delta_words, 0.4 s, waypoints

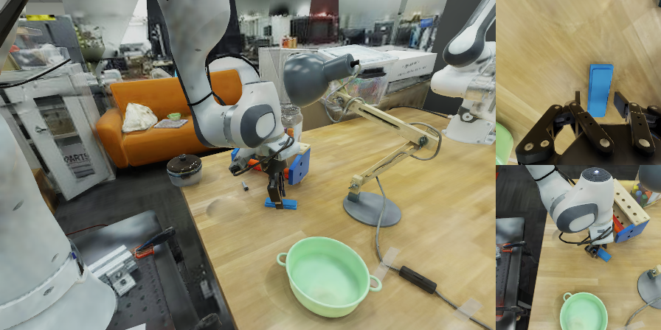R 76 432 545, 17 98 -4, 23 0 97, 56. Camera 455, -3 49 87, 100 5 0

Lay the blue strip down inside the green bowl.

R down 6 away 4 tipaway 0 close 1
